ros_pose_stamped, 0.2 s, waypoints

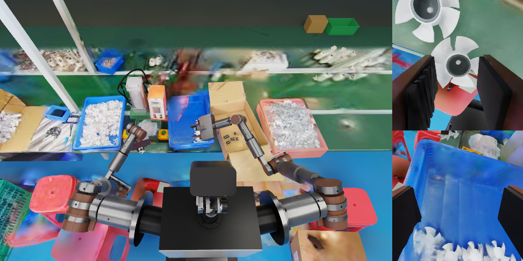R 533 48 161, 10 81 -58, 95 10 30, 58. L 488 391 34, 10 3 -99, 34 -94 1, 29. Camera -189 49 1273, 55 -1 -84, -1 -100 1
right_pose: {position: {x: 0.5328, y: 0.0476, z: 0.1614}, orientation: {x: -0.544, y: -0.703, z: -0.395, w: 0.232}}
right_gripper: {position: 0.0576}
left_pose: {position: {x: 0.4884, y: 0.3905, z: 0.0345}, orientation: {x: -0.983, y: -0.175, z: -0.051, w: 0.005}}
left_gripper: {position: 0.0287}

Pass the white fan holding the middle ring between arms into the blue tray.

right_pose: {position: {x: 0.5327, y: 0.0476, z: 0.1612}, orientation: {x: -0.544, y: -0.703, z: -0.395, w: 0.232}}
right_gripper: {position: 0.0572}
left_pose: {position: {x: 0.4884, y: 0.3905, z: 0.0348}, orientation: {x: -0.983, y: -0.175, z: -0.051, w: 0.005}}
left_gripper: {position: 0.0298}
